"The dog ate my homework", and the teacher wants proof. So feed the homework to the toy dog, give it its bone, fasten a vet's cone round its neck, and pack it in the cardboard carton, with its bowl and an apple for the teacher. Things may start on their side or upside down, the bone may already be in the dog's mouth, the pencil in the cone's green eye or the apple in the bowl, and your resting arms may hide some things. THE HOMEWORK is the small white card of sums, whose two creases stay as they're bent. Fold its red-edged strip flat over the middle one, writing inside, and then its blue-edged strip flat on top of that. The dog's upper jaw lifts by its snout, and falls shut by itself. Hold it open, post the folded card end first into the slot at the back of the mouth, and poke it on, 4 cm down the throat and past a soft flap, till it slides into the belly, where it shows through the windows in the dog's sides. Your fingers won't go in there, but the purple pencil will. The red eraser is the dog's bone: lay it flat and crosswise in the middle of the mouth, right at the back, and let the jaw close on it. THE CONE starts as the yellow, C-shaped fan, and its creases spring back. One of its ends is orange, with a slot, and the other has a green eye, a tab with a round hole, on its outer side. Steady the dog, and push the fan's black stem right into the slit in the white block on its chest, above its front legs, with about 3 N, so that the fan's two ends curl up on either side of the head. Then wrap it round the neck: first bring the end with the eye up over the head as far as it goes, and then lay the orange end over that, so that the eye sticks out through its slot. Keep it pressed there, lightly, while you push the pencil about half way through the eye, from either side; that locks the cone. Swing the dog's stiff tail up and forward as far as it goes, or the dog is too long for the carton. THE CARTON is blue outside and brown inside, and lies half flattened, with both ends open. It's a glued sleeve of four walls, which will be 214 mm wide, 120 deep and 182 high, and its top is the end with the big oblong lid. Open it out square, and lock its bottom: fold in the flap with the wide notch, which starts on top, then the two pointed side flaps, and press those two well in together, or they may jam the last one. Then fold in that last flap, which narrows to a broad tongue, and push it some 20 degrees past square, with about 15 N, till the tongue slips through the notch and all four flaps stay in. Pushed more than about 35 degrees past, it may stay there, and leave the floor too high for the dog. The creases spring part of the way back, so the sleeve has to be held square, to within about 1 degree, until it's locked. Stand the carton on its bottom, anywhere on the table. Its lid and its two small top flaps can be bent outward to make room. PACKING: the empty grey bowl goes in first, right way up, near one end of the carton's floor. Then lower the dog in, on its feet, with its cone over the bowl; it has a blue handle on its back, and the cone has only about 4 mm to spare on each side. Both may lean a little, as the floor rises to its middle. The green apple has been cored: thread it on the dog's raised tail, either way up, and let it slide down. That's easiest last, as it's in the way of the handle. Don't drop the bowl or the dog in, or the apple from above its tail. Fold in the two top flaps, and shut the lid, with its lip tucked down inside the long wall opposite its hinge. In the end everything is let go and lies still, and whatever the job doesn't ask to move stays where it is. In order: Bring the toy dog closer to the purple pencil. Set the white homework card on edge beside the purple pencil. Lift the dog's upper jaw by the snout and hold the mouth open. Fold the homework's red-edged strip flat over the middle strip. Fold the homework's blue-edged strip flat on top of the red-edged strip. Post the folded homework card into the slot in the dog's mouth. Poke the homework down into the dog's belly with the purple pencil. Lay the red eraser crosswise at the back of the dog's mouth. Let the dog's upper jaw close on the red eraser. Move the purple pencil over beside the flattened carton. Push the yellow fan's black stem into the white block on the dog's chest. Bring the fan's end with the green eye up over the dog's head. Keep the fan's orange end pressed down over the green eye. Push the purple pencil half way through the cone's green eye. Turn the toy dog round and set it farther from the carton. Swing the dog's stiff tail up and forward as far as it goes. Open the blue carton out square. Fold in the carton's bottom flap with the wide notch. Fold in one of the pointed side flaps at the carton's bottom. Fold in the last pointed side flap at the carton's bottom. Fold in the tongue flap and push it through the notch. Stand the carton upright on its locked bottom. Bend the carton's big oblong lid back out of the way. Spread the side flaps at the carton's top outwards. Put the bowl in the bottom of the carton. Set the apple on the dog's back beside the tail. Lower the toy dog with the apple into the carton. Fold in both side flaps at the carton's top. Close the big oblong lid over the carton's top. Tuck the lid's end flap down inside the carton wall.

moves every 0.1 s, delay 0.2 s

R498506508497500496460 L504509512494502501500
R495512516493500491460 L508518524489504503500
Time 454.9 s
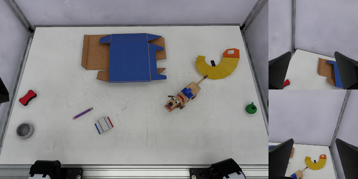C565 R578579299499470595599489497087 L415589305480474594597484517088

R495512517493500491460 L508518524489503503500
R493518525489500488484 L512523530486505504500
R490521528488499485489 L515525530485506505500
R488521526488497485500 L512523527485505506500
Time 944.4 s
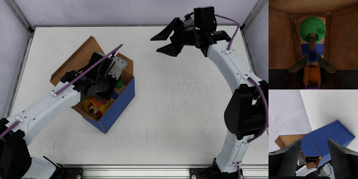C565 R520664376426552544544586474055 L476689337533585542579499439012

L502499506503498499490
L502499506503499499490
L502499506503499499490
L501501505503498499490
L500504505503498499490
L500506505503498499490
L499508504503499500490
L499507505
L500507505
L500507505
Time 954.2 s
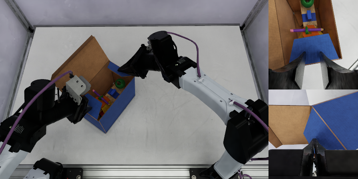C565 R486665349423551539546586479000 L460666315557559557570501429028

R491511493 L501503506501497499500
R492511493 L500502504501497500500
R492513493 L501502503
R493513493 L499502503500497500500
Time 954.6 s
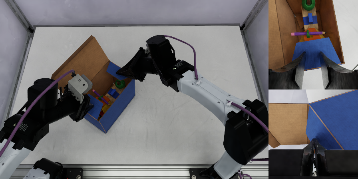C565 R484667347423550539546586479000 L461667317557558558570502429028

R494511494 L499502503499497500500
R495509495 L499502502499497500500
R496508496 L500502502
R497508496 L500502501
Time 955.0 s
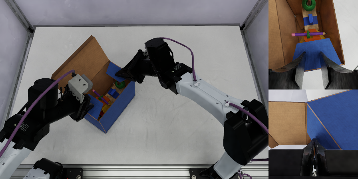C565 R483668346422550539545587479000 L461667317557558558570502429028

R497508497 L499502502499497500500
R498507498 L499502502499497500500
R498507498 L499502502499497500500
R498507498 L499502502499497500500
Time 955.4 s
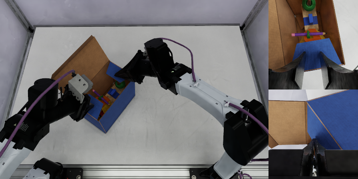C565 R483668346422550539545587479000 L461667317557558558570502429028

R498507498 L499502502499497500500
R498507498 L499502502499497500500
R498507498 L499502502
R499507498 L499502502499497500500
R500507499 L499502502
R501506500 L499502502
R501506500 L499502502
R501506500 L499502502
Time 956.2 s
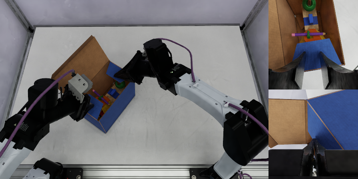C565 R482668345422550538546587480000 L461667317557558558571502429028

R501506500 L499502501
R501506500 L499502501
R501506500 L499502501
R501506500 L499503501
R501506500 L499503501
R501506500 L499503501
R501506500 L499502501
R501506500 L499502501
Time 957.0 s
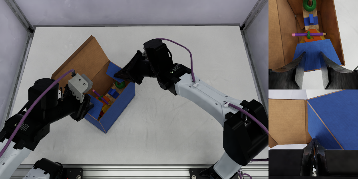C565 R482668345422550538546587480000 L461667318556558559571502430028

R500505500 L499502501
R500504500 L499502501
R500504500
R507493499 L493495492500499500540
R513482497 L486489483500499500540
R515476495500499499500 L477484474501501498540
R516466496503499499500 L470479468504502496522
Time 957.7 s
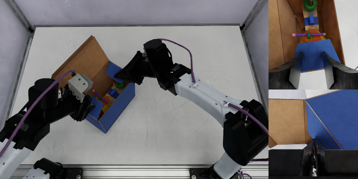C565 R482669345423551537546586478000 L461667317556558559572502430053

R513462497506498501500 L476481473504504496517
R509460496511495500500 L479485475504507494507
R506461494515493498500 L481489477503510491500
R504463489520489495500 L478492485500508488500
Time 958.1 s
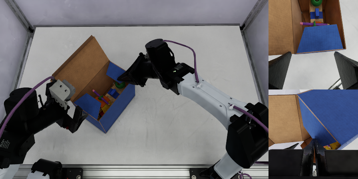C565 R486669342425556535550583475000 L451661311555552565575502434087

R503462486524487493500 L482490489499509485500
R501464482527485492500 L490491494496511482500
R500465480529484491500 L491489502493510480500
R501468481529484490500 L488487509492506478500
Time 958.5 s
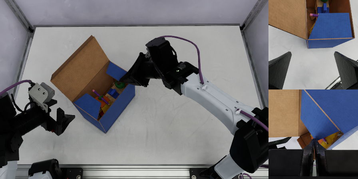C565 R487666337426559534559580491000 L439663310558549565578491438087

R502470483530485490500 L486484512492504477500
R502472484530485489500 L484483514492501476500
R502473484530485489500 L482482515491500475500
R503475484529485489500 L482481516491498476500
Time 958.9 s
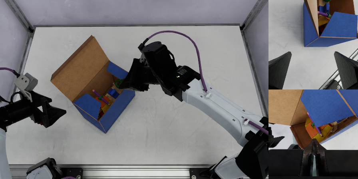C565 R487664331428560534567573513000 L432665315565547559575469442087

R503477484529485489500 L482480516491497476500
R504479485528485490500 L485480515492496478500
R504481485528485489500 L487479515493496479500
R504485484528486489500 L495479517494497481500
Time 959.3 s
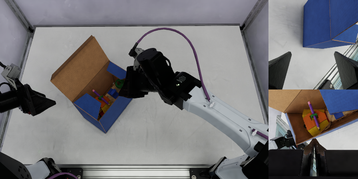C565 R486662323429562535571559539000 L422666322572542556569447451087

R505489484527486488500 L501479519495498483500
R505492484527486488500 L513479524496499485500
R505491486527486488500 L522479530496500487500
R505492487527487489500 L528479533497501489500
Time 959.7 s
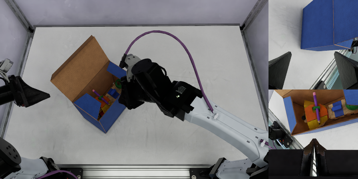C565 R486662316431562536568540561000 L418666327575538554563433460087

R505492487526487490500 L527479533498500490500
R505492491523489492500 L525478522497500490500
R503490495521491494500 L527478512497500490500
R501488500518493497500 L533476496495502491500
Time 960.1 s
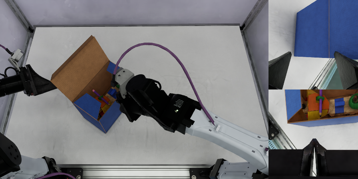C565 R487665309434564538561518577000 L426665336579536550558427462087

R500488501516495499500 L539474484495503491500
R499485504513497502500 L532474483497503493500
R498481506510499504500 L533479480498504497500
R496478508508500506500 L534486480498505500500
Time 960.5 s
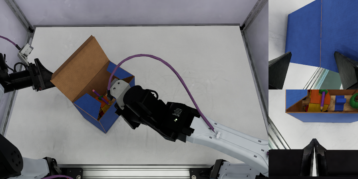C565 R488668306436566540555504583000 L435663336581535546553422466087

R495477508507500506500 L530492482497505501500
R495477507507500507500 L531496482499506505500
R495477507506500507500 L526500485501505508500
R495477507506500507500 L520502487501504508500
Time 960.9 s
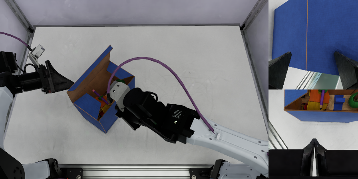C565 R489668306437566541555501584000 L445660332584536541551422464087

R495477506506500507500 L517504488503503510500
R495478506506500507500 L512505491504502510500
R495477506506500507500 L511507491505502511500
R495477506506500507500 L508505493504502509500
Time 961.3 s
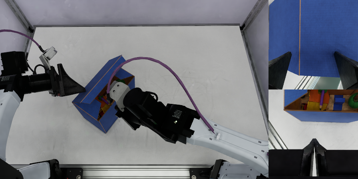C565 R489668306437566541555500584000 L451662329582543537556427461087

R495478506506500507500 L506504494504501508500
R495477506506500507500 L505505495504501507500
R495478506506500507500 L506507494504502508500
R495477507506500507500 L505507494503502508500
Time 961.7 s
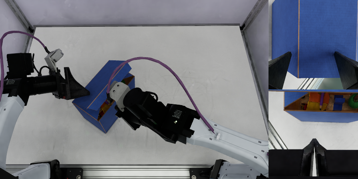C565 R489668306437566541555500584000 L454664328579549538561433458087

R495477506506500507500 L504506494503502507500
R495478506506500507500 L504506494503501507500
R495477506506500507500 L503504494503501506500
R495477506506500507500 L502502495502501504500
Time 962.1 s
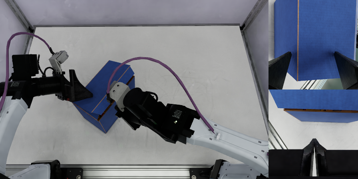C565 R489668306437566541554500584000 L456666327576553538565438456087

R495477506506500507500 L500500495
R495477506506500507500 L500500495
R495478506506500507500 L500500495
R495479506505500506500 L500500495
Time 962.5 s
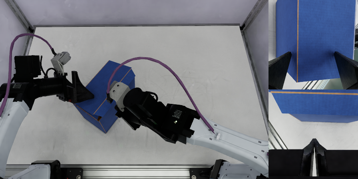C565 R489668306437566541554500584000 L456667327574555539567441454087

R496484505504500505500 L500500495
R496489504503501503500 L500500495
R497490504502501503500 L500500495
R497490504502501503500 L500500496
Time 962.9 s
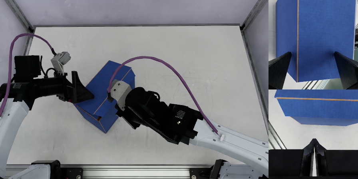C565 R488665307435562543554499584000 L456667327574555539567441454087

R496491503502500503500 L501501496
R496491503502500503500 L501501496
R496491503502500503500 L501501496
R497491503502500503500 L501501497
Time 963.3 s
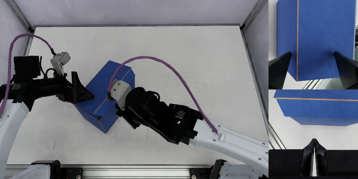C565 R488665307435562543554499584000 L456667326574555539567442454087

R497491503502500502500 L501501497
R497492503 L501501497
R498492502 L501501497
R498492502 L501501497
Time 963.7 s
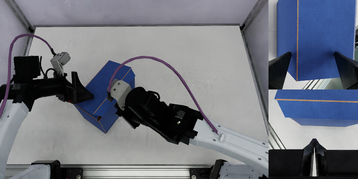C565 R488664307434562543554499584000 L456667326574555540568442454087

R498492502 L501501497
R498492502 L501501497
R498492502 L501501497
R498492502 L501501497
R498493502
R498495501
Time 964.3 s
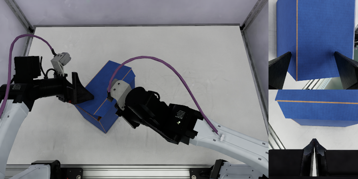C565 R488664307434561544554499584000 L456667326574555539567443453087

R499498501
hold
hold
R493500503
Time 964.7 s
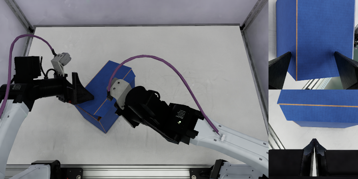C565 R488663307434560544554499584000 L456667326574555539567442454087

R487502506500501501500
R482503509
R480508510
R482511510 L501500499
R484509509 L502500498
R485506509 L503500497
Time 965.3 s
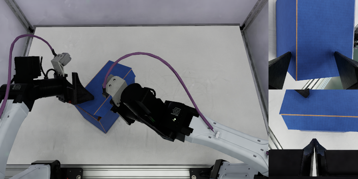C565 R484662310433559545555498584000 L456667326574555538567442454087

R485506509 L504499497500501500500
R485507510 L504500496
R483506512 L505500496
R480505514 L506500495499502499500
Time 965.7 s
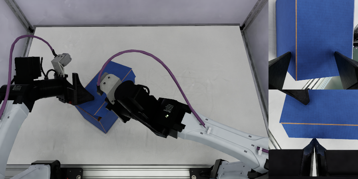C565 R481662311434560545555498584000 L456667325574556539568443453088

R477501516501501503500 L506499495
R477496516501500505500 L507499494499502498500
R477493516502500506500 L508499494499502498500
R478490516502500507500 L508499493498503498500
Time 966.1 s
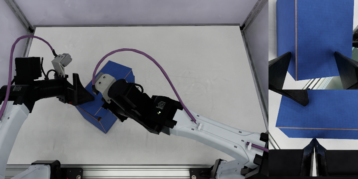C565 R479666313437565543555497583000 L456667325573556539568444453088

R478489516503500508500 L508499493498503498500
R478490516502500507500 L508499494497502497500
R478494516502500506500 L507499494497502497500
R479493515502500507500 L507499494497502497500
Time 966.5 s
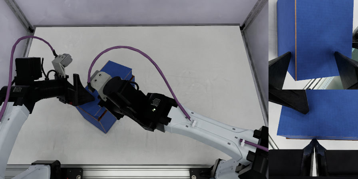C565 R476665314437565544555497583000 L456667325573556539568445452088

R481493514503500508500 L508499494497503497500
R482493513503500508500 L508499494497502497500
R482493513503500508500 L507499494497502497500
R482493513503500508500 L507499494497502497500
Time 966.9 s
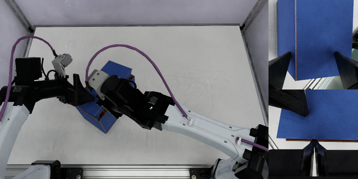C565 R476665315438566543555497583000 L456667325573556539568445452088

R482493513503500508500 L508499494497502497500
R482493513503500508500 L507499494497502497500
R482493513503500508500 L507499494497502497500
R484495511503500508500 L508500494497503498500
R485497510503500508500 L508501493498503499500
R485497510503500508500 L508501493498503499500
R487499510503500508500 L508502493498504501500
R489501509503500508500 L509503493497504502500
R489501508503500508500 L509503493497504502500
R490499508503500508500 L508503493497504503500
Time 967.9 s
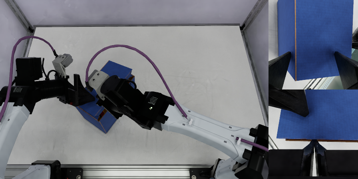C565 R476666315438566543555497583000 L457668325572557540569447451088

R491497507503500509500 L508503493496504503500
R491495508503500509500 L507502493495503502500
R490494508503500509500 L507502493495503501500
R490493508503500508500 L507502494495502500500
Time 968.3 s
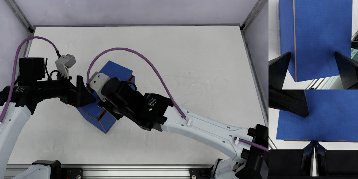C565 R476668314438566543555497583000 L457668325570559539570451449088

R490493508503500508500 L507502494495502500500
R490494508502500507500 L507502494495502500500
R490494508502500507500 L507502494495502500500
R490494508502500507500 L506502494495502500500
R490493508502500507500 L507502494495502500500
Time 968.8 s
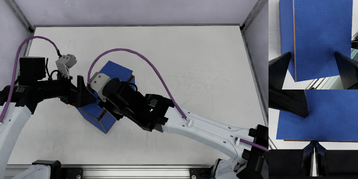C565 R476668314438565543555497583000 L457668325570560539571452449089

R491494507502500507500 L507503494496503501500
R493494506502500507500 L507504494496503503500
R494494505502500507500 L507506493496504506500
R495494504502500507500 L508508493496504509500
R494494504502500507500 L507511493497505512500
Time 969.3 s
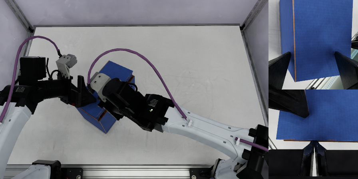C565 R476668314438565543555497583000 L458668325569561539571453449089

R494494505502500507500 L506514493497505514500
R492494506502500507500 L504516493496504514500
R492493506503500508500 L503518493495504514500
R491492506503500508500 L502519494494503511500
